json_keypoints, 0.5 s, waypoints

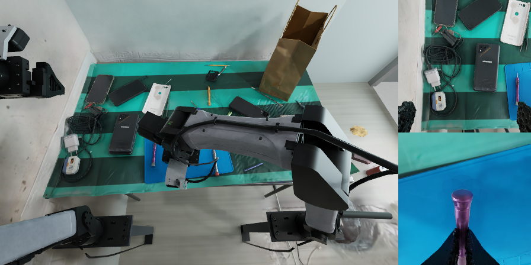R 200 54 47, 11 3 -99, 14 99 4, 8. L 273 353 301, 45 -2 -89, 2 -100 3, 93. Camera -5 14 609, 48 -3 -88, -3 -100 1
{"right": {"points": [186.9, 50.6, 166.5, 198.0, 39.9, 46.7, 201.9, 68.0, 47.9]}, "left": {"points": [219.4, 355.2, 408.1, 273.8, 296.0, 302.7, 272.0, 409.0, 298.9]}}

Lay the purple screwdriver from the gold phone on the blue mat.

{"right": {"points": [191.4, 59.8, 142.4, 201.1, 47.5, 23.0, 202.6, 67.4, 22.8]}, "left": {"points": [219.7, 355.0, 408.6, 274.1, 295.8, 302.9, 272.4, 409.5, 299.6]}}
